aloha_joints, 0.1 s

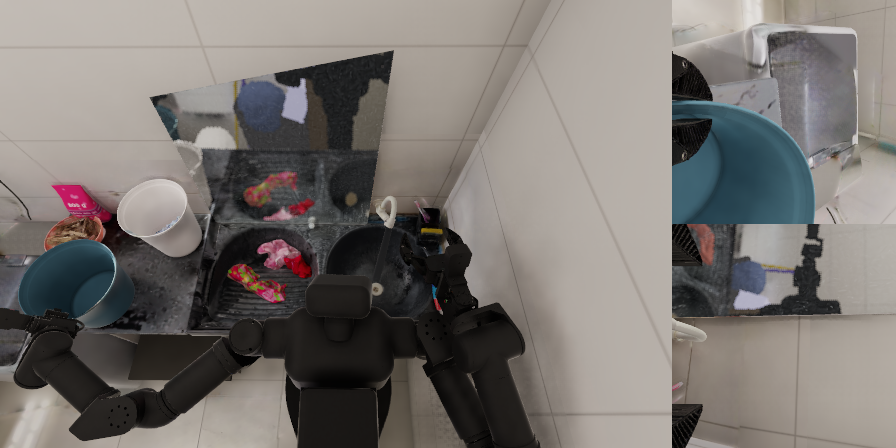R joints -92 -159 12 -159 -169 32 -9, 266 -229 470, 95 14 -27, 14 -99 0, 105. L joints 78 50 98 -76 114 45 36, 84 917 209, 26 69 -67, 96 -21 16, 14. Camera -173 4 1275, 50 1 -87, 0 -100 0
[1.359, 0.881, 1.703, -1.335, 1.996, 0.793, 0.632, 0.14, -1.598, -2.771, 0.215, -2.771, -2.947, 0.562, -0.164, 1.00]

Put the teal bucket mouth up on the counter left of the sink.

[1.343, 0.894, 1.678, -1.329, 2.000, 0.776, 0.632, 0.00, -1.598, -2.771, 0.215, -2.771, -2.947, 0.562, -0.164, 1.00]
